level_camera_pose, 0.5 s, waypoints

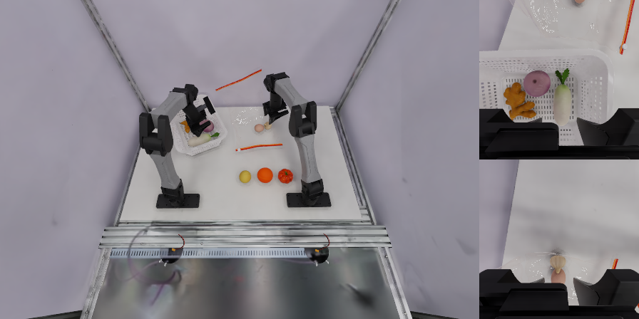R 133 864 776, 11 99 6, 32 3 -95, 61. L -247 843 686, 24 96 13, 40 3 -92, 74. Camera 955, -2 86 51, 100 2 0
R533716444511599506532503405061 L438711422524596513540503408074

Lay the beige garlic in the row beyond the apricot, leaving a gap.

R534726444510599508532504405062 L439690414523597508538499408074
